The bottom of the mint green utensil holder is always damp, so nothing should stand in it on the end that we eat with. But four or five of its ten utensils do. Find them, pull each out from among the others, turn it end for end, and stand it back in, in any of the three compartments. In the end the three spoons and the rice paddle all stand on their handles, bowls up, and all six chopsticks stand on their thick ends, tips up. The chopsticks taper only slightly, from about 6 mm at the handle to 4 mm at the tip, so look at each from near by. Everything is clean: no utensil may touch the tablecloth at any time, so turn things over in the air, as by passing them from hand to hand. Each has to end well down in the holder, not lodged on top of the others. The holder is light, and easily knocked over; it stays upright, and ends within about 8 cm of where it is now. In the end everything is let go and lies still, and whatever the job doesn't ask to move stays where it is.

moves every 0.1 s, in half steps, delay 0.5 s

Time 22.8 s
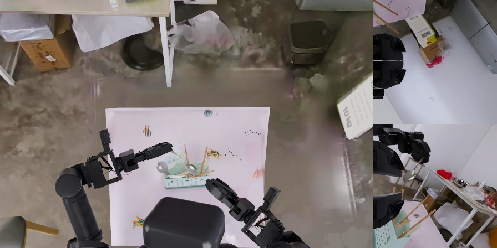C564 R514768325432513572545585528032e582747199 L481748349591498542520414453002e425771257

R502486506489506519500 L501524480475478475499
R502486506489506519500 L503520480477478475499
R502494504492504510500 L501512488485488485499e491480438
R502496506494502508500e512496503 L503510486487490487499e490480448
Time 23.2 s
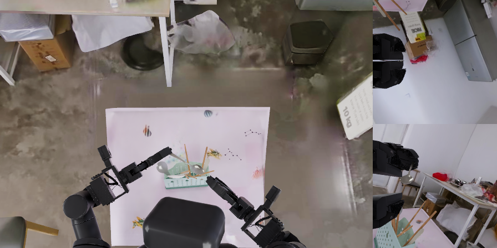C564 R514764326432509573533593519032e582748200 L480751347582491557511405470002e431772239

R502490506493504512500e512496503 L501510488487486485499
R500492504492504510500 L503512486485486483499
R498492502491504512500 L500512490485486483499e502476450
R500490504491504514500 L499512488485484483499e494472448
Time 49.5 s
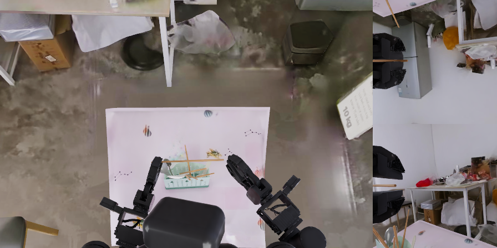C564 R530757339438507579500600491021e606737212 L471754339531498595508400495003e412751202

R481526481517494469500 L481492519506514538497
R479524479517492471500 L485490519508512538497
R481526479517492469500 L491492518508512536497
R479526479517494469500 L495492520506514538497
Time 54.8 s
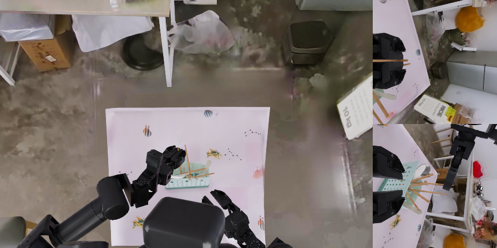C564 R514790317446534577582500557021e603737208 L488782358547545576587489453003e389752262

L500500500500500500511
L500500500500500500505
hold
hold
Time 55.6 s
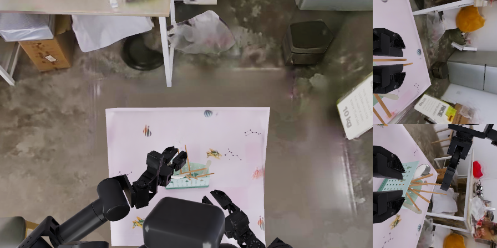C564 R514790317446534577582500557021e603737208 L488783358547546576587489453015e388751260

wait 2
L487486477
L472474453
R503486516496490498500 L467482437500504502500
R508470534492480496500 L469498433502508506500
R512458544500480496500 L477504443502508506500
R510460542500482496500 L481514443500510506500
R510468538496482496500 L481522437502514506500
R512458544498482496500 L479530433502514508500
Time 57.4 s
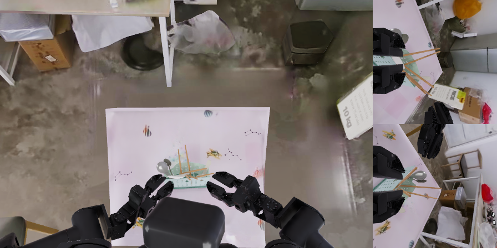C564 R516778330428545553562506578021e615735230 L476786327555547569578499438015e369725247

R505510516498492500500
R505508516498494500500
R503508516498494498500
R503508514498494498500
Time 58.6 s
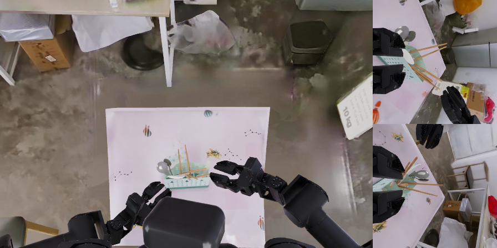C564 R518781337423549542551508585021e617737244 L475788324557547568577500436015e367721247

hold
R484510509502492498500
R471520515502488494500
R469522515502490494500
R476514511502492498500
R480512507
R484510509
R484510507
R488510507
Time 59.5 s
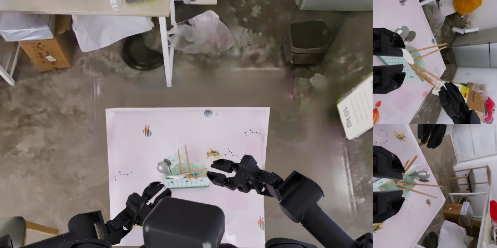C564 R514783340422550538546505589021e615739248 L475788324557547568577500436015e367721247

R490508504
R490508506
R490508506
R494506504
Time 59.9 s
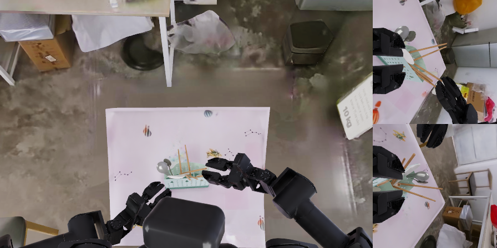C564 R510785341421550536544505589021e613743252 L475788324557547568577500436015e367721247

R498504504500500498479
R500502502500502498479
R500500500500502500485
hold
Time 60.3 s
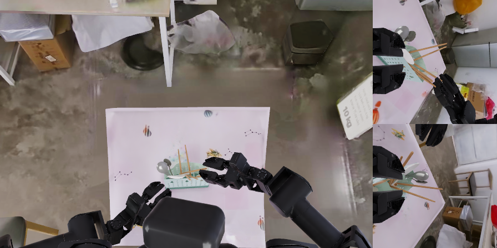C564 R508787342421550536544505589021e611745253 L475788324557547568577500436015e367721247

hold
hold
hold
hold
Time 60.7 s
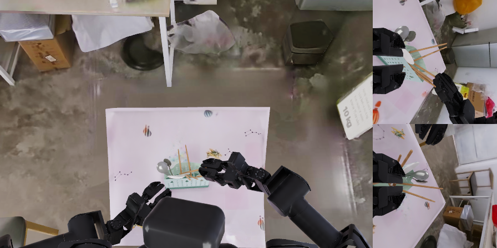C564 R508787342422551537545505589005e610745254 L475788324557547568577500436015e367721247

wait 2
R514474495 L498492500498496492510
R528448491 L498486502495492482510
R530448495 L496490502493492482508
R530450493 L494492502493492482500
R534442489 L494488502495492480500
R530448495 L496490502495492484500
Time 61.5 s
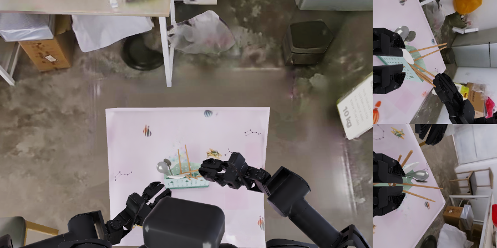C564 R508786341422550536545506589005e612744253 L475787324557546568577498436017e367721247

R530450495e515472485 L496492502493492484500
R534444489e515472481 L496488502493492478500
R530448493 L496490500493492482500
R528446493500500500496 L494492500493492482500
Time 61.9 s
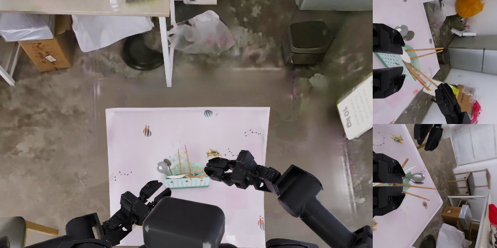C564 R514774339421550536545506589005e617737251 L474784324560540570579484441025e367719247

R530440489 L496486502493490478500
R528446495500502502496 L496492502493492482500
R514456499491506512496 L496488502493492480500
R502458500481508523496 L494484504493488474500
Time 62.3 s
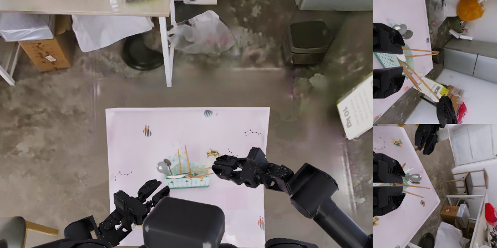C564 R520764337422550537545505589005e620731248 L473782325560536571580472447025e367719246

R502466508479512525496 L494484502491488472500
R502478510479512525496 L494486502491488472500
R500496508477512525496 L494484504491488472500
R500506508477512527496 L494484502491488472500
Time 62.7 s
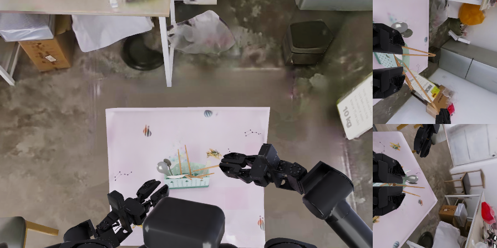C564 R523753335419548535545512588005e621729246 L472779325561530573577458452025e367720244

R498512504477510527496 L494482504491488472500
R496514502475510527496 L494482504491488472500
R496516502475512527496 L496482502491488470500
R496516502477512527496 L496482502491486470500
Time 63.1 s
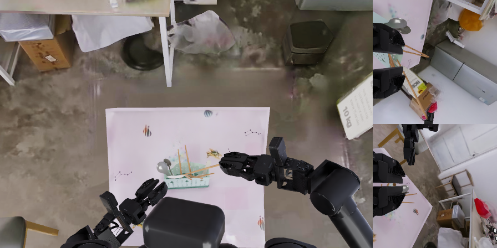C564 R523748335414538535548535581005e619733245 L471775326560522577571441462025e368722241

R496516502477510527496 L494482504491486472500
R496516504475510527496 L494480504491488472500
R498516504475512527496 L494480504491488470500
R498516502475512525496 L496480502493488470500
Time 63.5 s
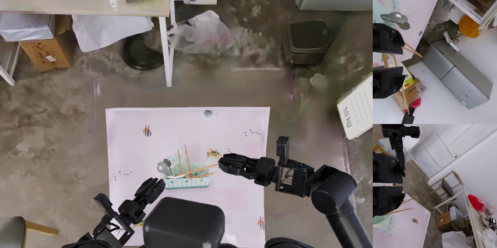C564 R522750336410526536544557569005e615739241 L470771327557515581560425471025e370725238

R496516502475510525496 L496482502493488470500
R496516502477510527496 L494482504491488472500
R496516502475510527496 L494480504491488472500
R496518502475510527496 L494478504491488470500
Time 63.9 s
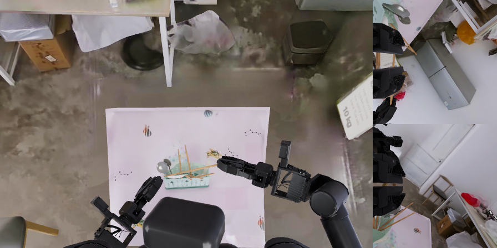C564 R521752336409514539535576555005e610744237 L469767328552509585546413481025e372729234

R498512502487506515496 L498490502493492482500
R498512500487506513496 L498490502495494484500e513510479
R498508502485508519496 L496488502495492480500
R496514500485508517496 L494486504495492482500
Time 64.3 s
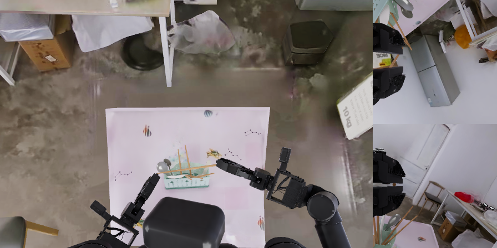C564 R520754336410503544522590538005e606748233 L467763329546504589529405489025e374732230

R496512500485506517496 L496486504495492482500
R496510500483506519496 L496484504495492480500
R498514502483506517496 L496486502493492480500
R498510500490504508496 L498492502496496490500
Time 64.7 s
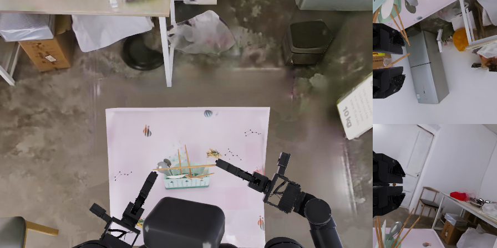C564 R520756337413497549512596527005e603751230 L467761329541501591515401495025e377734227

R500504500
hold
hold
hold
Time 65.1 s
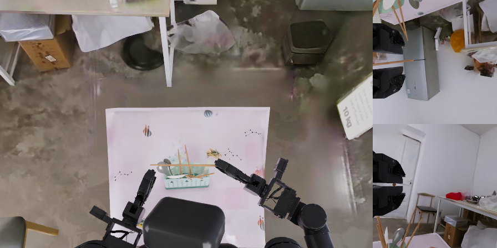C564 R519758337416492553500599516005e599753227 L466758330536500593503400499025e379736224

hold
L505500516
L509500528500498498500
L509496530
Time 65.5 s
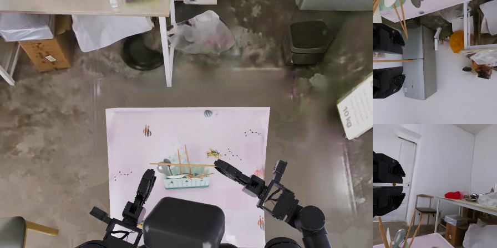C564 R519758337416492554500599514005e599753227 L466758330536500593502400499025e380737224

L509496520
L507498516
L507500516
L505500516
L505500516
L507500514
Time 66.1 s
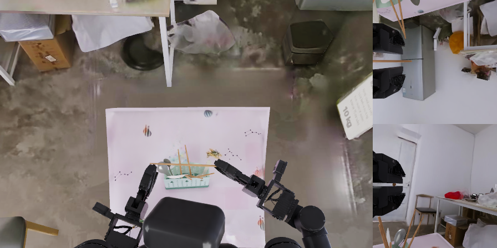C564 R519758337416492554500599515005e599753227 L468758334535500594501400500025e382741224

L507498514
L504498508502500500475
L500498504502500500475
L500500500500500500482
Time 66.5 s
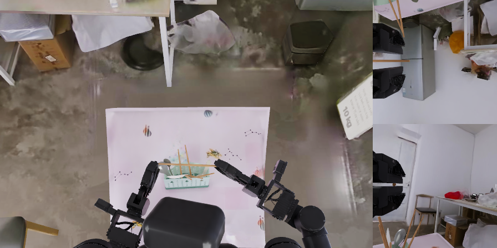C564 R519758337416492554500599515005e599753227 L469758337535500594501400500025e384743226

hold
hold
hold
hold
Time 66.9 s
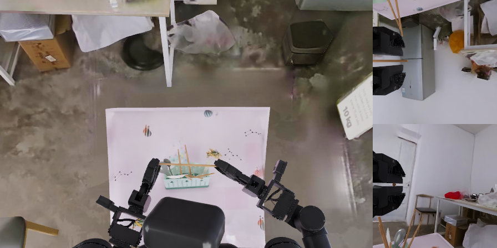C564 R519758337416492554500599514005e599753227 L469758339535500594501400499003e385745226

hold
hold
hold
R500500500500500500518
R500500500500500500518
R500500500500500500515
R500500500500500500507
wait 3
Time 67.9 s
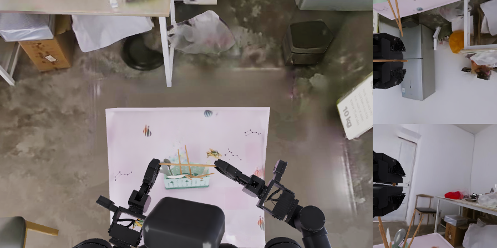C564 R519758337416492554500599514015e599753227 L469758339535500594501400500003e385745226

hold
R528502495
R558504489
R574508489502502498500
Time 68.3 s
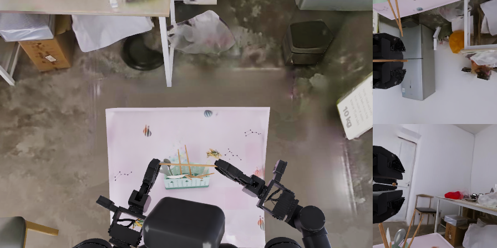C564 R519758337416492554500599514021e599752226 L469758339535500594501400500003e385745226

R549518486509502484500 L500488496507504516497
R525530481515504471500 L502476492513508529497
R501524480519502471500 L500470492517510533497
R489522482521502471500 L500470492517512533497
R481520483521504471500 L500472490515512533497
R481520483519504471500 L500472490515510533497
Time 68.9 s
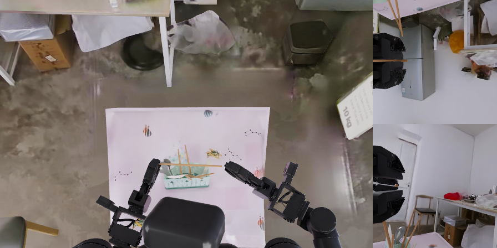C564 R530760334416494554504598518021e602749223 L470757338536500593505400498003e383744227

R481522481519502471500 L502472490515510533497
R481522483521502471500 L502472490517510533497
R479522481519502473500 L502472490518512535497
R477522479519502473500 L500474490516510535497
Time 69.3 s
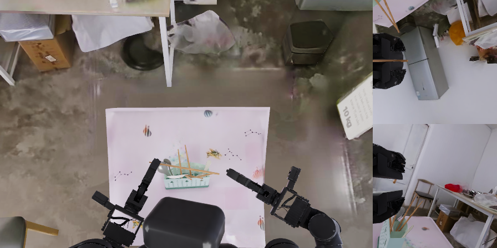C564 R529766331418506556527591531021e600747217 L470751337544498590528405485003e377736232

R477522481519502471500 L500472490515510533497
R477522479519502473500 L501472488515512533497
R477524481519502473500 L502472490516512535497
R477524479517502473500 L504472490518512535497
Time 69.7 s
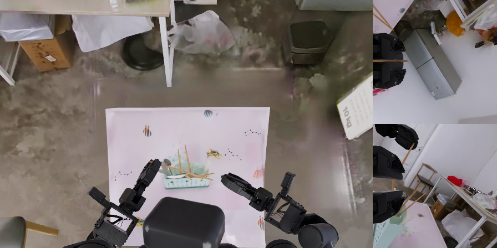C564 R526772328421516560547577542021e596746211 L470745335551499586549418471003e370725239

R477524479517502471500 L503472488517512533497
R477524479517502471500 L501472488515512533497
R475524479517502473500 L504472490515512533497e529380577
R477526479519502473500 L504472490518512535497e539382560
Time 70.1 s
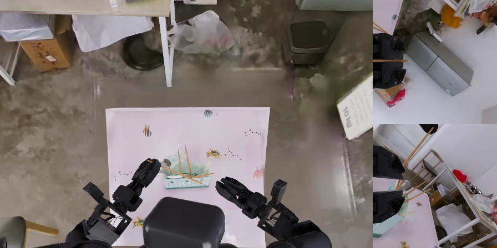C564 R522778325427524564564557551021e593744204 L470739333556503583565436458003e365707251

R475528479517502473500 L506474490518512535497
R477530479517502473500 L504476492515510533497
R477528479517502473500 L506480496515510533497
R477532477517502471500 L508484498518512535497
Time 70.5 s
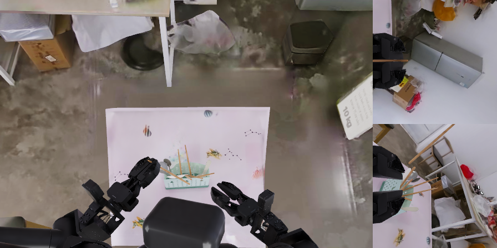C564 R519783322435531569576533556021e590741200 L470734331561508579574459447003e368685266

R483520483507502486500 L516498503518512535497
R489508488 L522510507518510535497
L531528515511508522497e512512540
L537546522506506510497e490558556
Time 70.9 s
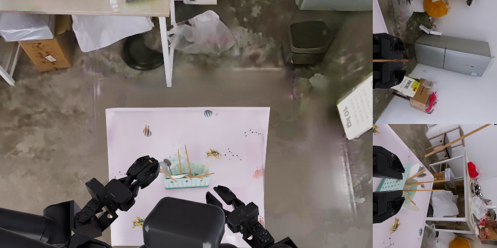C564 R516788319443533576581507558021e589740197 L471729329564515575577484438003e376665273

L537556522502502506497
L527536513
L523528511
L519532513
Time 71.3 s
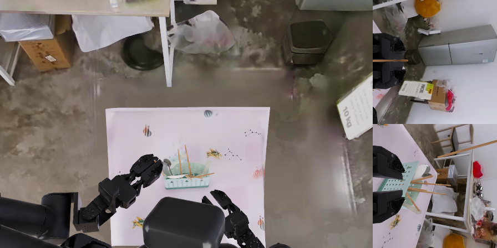C564 R514790317446534577582500557021e588739196 L475731331565521573573508432003e382658276

L517532511
L514526509
L510520508
L508516506
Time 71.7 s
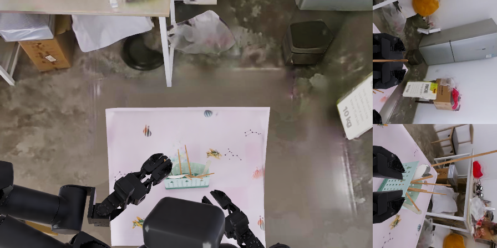C564 R514790317446534577582500557021e588739196 L480739334565522572572512431003e380668285

L508514506
L508514506
L506514506
L506514506
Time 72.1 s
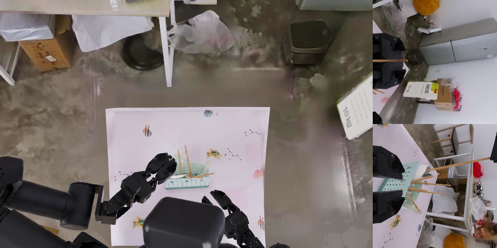C564 R514790317446534577582500557021e588739196 L483745336565522572572511431003e380674289

L504510504e511504516
L502506500
hold
hold
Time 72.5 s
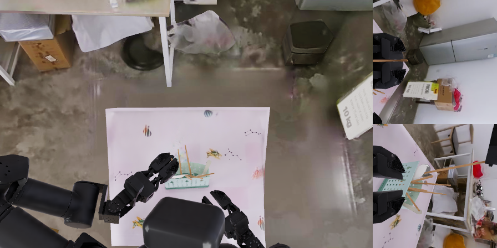C564 R514790317446534577582500557021e588739196 L485747337565522572572511432003e381677292

hold
hold
hold
hold
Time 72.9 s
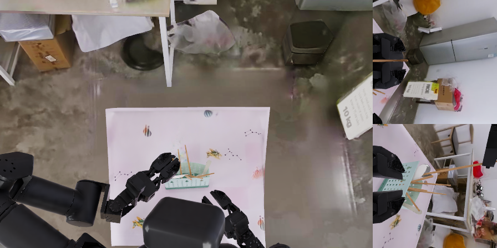C564 R514790317446534577582500557021e588739196 L485748338565522572572511431003e382680295

hold
L498506500502484498497
L494510498504468494497
L502524490500470492497
L504536494500476492497
L504554500500488496497
L504568504e498578496
L500574510e491574484
L497572512
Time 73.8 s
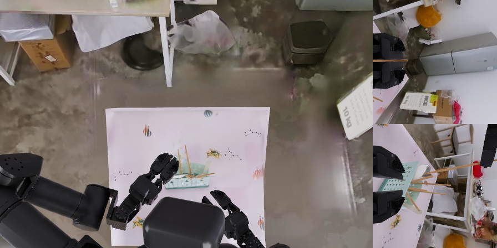C564 R514790317446534577582500557021e588739196 L483750338552519583583510446003e384689298

L498566508
L502556506
L502544506e499540488
L502524502e491528482
